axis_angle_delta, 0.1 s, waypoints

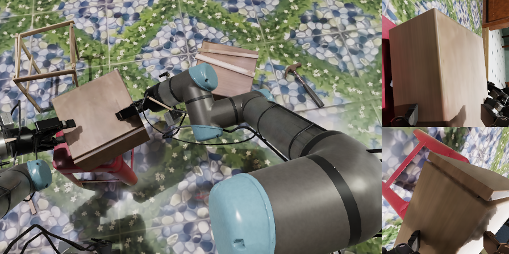R 470 197 380, -6 80 -60, -65 42 63, 88. L 397 353 394, 44 -71 -55, 22 -51 83, 88. Camera 124 -25 1156, 36 2 -93, 3 -100 -1

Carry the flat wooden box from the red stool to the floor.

right position: -0.2 -0.2 0.6; rotation: 0.86 -0.51 -0.06 0.7
left position: 0.4 -0.5 0.5; rotation: -0.23 -0.80 -0.56 0.8; gripper: 8.8
